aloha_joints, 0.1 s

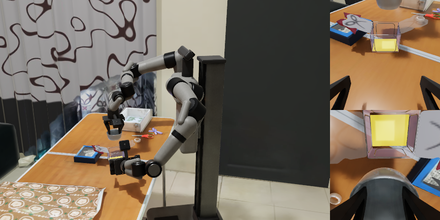R joints -74 10 -72 -106 -4 77 -77, 420 96 116, -1 1 -100, 99 16 -1, 45. L joints -27 87 -55 -85 67 -45 -81, 393 323 75, 15 -94 -31, -99 -16 0, 88. Torso joints 509. Base. Camera 439 1741 838, -15 -93 -34, -99 16 0
[-0.471, 1.520, -0.953, -1.479, 1.177, -0.778, -1.408, 0.98, -1.291, 0.168, -1.249, -1.853, -0.068, 1.350, -1.344, 0.50, 0.509, 0.000, 0.000, 0.000]

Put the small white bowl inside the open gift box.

[-0.471, 1.520, -0.953, -1.479, 1.177, -0.778, -1.408, 1.00, -1.295, 0.097, -1.249, -1.794, -0.071, 1.352, -1.350, 0.60, 0.509, 0.000, 0.000, 0.000]
